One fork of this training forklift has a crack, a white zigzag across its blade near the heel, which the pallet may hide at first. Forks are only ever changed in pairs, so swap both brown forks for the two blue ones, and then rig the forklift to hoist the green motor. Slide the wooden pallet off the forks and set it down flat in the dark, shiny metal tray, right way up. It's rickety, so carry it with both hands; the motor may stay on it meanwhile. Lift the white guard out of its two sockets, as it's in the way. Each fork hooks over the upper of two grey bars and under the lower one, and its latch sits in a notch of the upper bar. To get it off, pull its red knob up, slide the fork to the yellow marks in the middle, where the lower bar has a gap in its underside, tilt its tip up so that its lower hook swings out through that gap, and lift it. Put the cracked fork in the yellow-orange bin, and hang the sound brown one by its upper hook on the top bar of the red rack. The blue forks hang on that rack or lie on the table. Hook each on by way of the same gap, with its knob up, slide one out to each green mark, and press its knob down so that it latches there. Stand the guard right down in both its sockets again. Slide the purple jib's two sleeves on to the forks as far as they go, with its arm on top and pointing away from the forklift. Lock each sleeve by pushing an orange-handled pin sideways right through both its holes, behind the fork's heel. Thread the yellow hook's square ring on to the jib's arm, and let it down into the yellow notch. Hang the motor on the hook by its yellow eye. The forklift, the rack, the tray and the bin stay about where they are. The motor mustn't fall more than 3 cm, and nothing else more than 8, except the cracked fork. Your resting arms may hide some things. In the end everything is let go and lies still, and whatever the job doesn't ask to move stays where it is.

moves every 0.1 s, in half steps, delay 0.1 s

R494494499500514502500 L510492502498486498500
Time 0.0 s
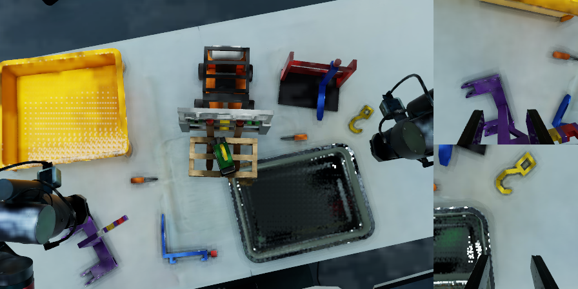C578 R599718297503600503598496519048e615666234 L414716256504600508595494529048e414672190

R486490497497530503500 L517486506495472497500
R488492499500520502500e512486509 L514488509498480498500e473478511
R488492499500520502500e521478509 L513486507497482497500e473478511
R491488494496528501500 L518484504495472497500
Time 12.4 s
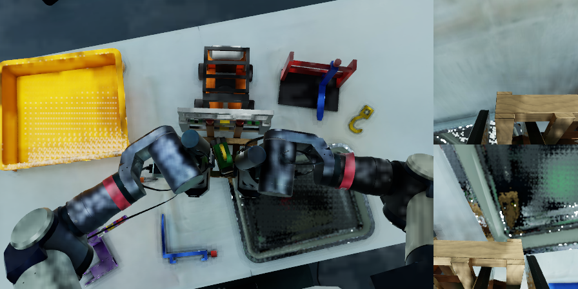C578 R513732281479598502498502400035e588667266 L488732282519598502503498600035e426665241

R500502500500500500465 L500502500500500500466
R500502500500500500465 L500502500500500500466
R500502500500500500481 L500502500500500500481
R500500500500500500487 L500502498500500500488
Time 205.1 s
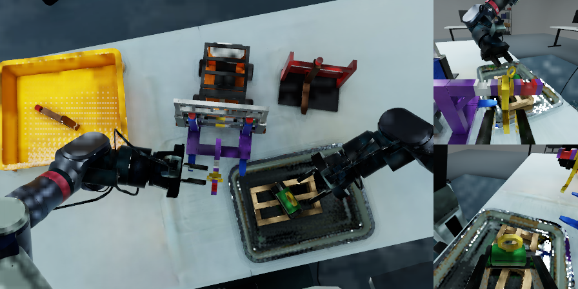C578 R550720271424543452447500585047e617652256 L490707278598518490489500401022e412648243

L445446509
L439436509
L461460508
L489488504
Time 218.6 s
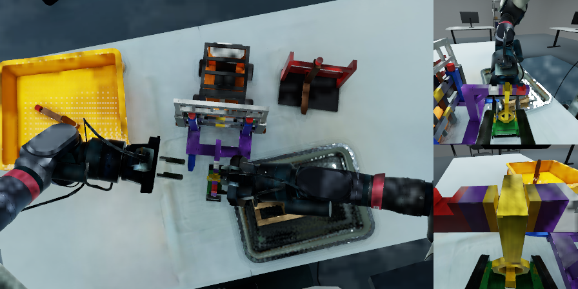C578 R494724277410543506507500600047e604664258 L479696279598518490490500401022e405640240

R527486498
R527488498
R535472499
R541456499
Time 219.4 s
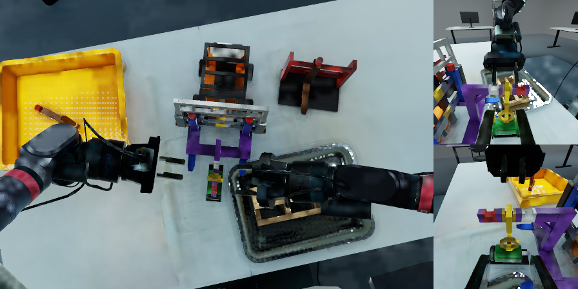C578 R509708276410542507507500600047e619650254 L479696279598518490490500401022e405640240

hold
hold
hold
hold
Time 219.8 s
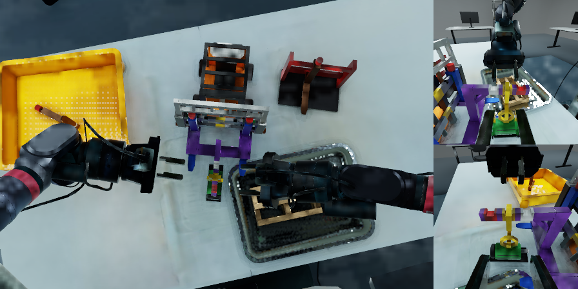C578 R510707276410543506507500600047e620649254 L479696279598518490490500401022e405640240

hold
hold
hold
hold
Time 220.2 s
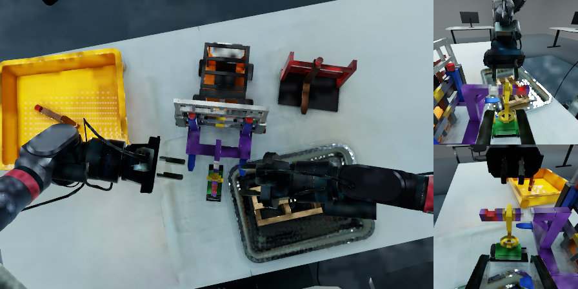C578 R510707275410543506507500600047e620649254 L479696279598518490490500401022e405640240

hold
hold
hold
hold
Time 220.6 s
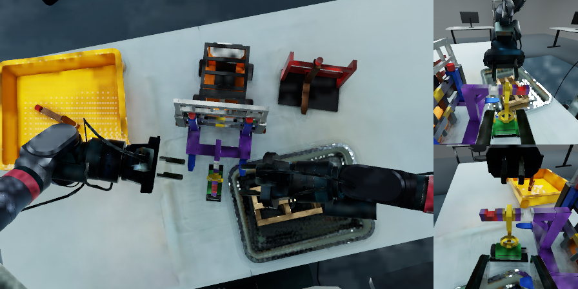C578 R510707275410543506507500600047e620649254 L479696279598518490490500401022e405640240

hold
hold
hold
hold
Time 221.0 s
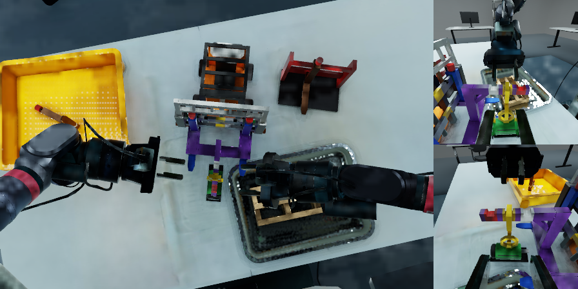C578 R510707275410543506507500600047e620649254 L479696279598518490490500401022e405640240

done
